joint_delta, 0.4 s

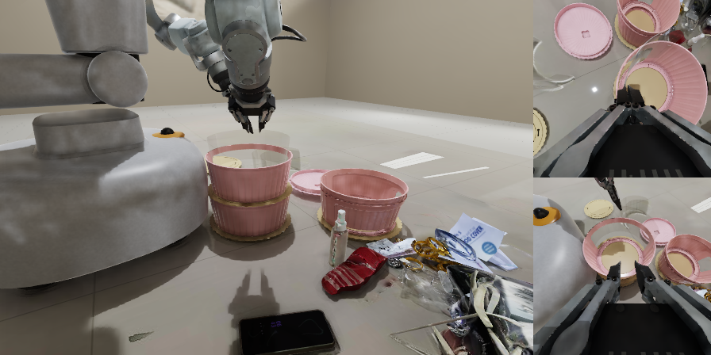R joints -49 -14 -50 113 43 29 -10, 219 -312 312, 42 61 -67, 83 -56 1, 23. L joints 5 -67 68 -110 -108 19 -62, 333 -110 261, 30 -34 -89, -54 -83 13, 2. Camera -122 -864 445, 52 77 -36, 83 -56 0

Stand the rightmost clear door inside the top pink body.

R500500500500500500500501 L507496507515513496512498
